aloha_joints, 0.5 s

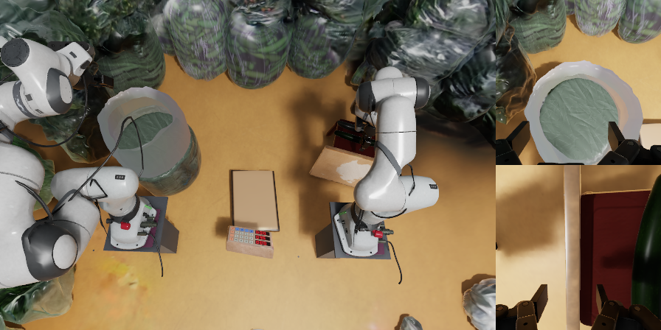R joints 6 59 -22 -108 35 143 -116, 472 -646 340, -25 6 -97, 93 -26 -26, 59. L joints 5 -63 7 -161 1 127 7, 354 532 907, 50 -1 -87, 1 -100 2, 88. Camera -299 -1 1665, 43 0 -90, 3 -100 2
[0.082, -1.102, 0.117, -2.802, 0.018, 2.208, 0.127, 1.00, 0.099, 1.025, -0.384, -1.888, 0.611, 2.504, -2.030, 0.67]

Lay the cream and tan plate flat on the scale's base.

[0.082, -1.102, 0.117, -2.802, 0.018, 2.208, 0.127, 1.00, 0.065, 1.088, -0.342, -1.862, 0.630, 2.553, -2.044, 0.66]
